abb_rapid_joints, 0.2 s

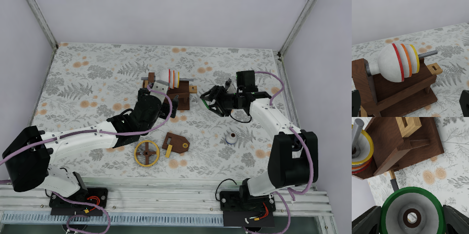R joints 7 85 56 -26 -39 47, 342 -154 148, 36 68 -64, -28 -57 -77, 56. L joints -55 82 51 9 -33 -12, 320 9 226, 89 -33 -32, -35 -94 0, 91. Camera -188 -18 956, 49 -2 -87, 1 -100 3
T_ROB_R: MoveAbsJ [7.5,84.7,56.0,-26.4,-38.5,46.9], vmax, fine, tool0;
T_ROB_R: g_MoveTo 56.3;
T_ROB_L: MoveAbsJ [-55.4,82.1,51.2,9.0,-32.8,-12.1], vmax, fine, tool0;
T_ROB_L: g_MoveTo 91.4;

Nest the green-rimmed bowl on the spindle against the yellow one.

T_ROB_R: MoveAbsJ [3.6,92.7,63.7,-23.5,-44.0,65.6], vmax, fine, tool0;
T_ROB_R: g_MoveTo 50.1;
